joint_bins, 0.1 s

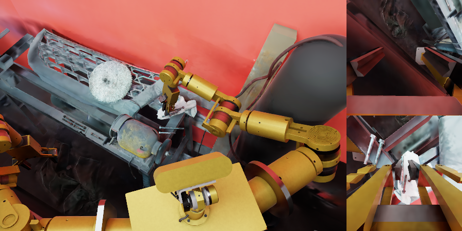R joints -29 114 -106 33 6 -90 124, 548 -78 50, 5 14 -99, 98 17 8, 16. L joints 20 44 -58 -113 -91 136 -75, 351 489 189, 2 0 -100, 0 -100 0, 91. Camera -170 87 1255, 49 -14 -86, -27 -96 0

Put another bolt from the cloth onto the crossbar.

129 127 122 119 134 135 131 45 128 128 128 128 128 128 128 255
